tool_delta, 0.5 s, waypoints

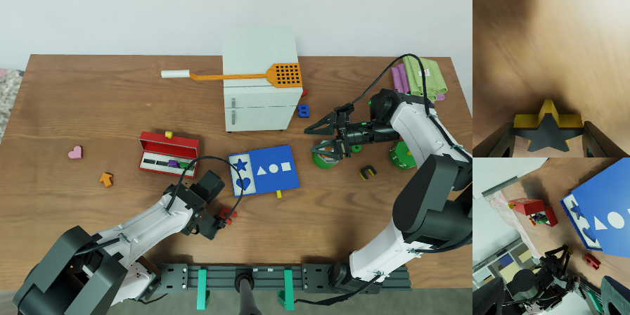R 212 629 280, -86 50 7, 42 79 -45, 64. L -134 773 105, -20 98 9, -49 -2 -87, 46. Camera 794, 1 94 34, 100 -1 0

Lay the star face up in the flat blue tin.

R385482515517510392501 L511492449520524497494
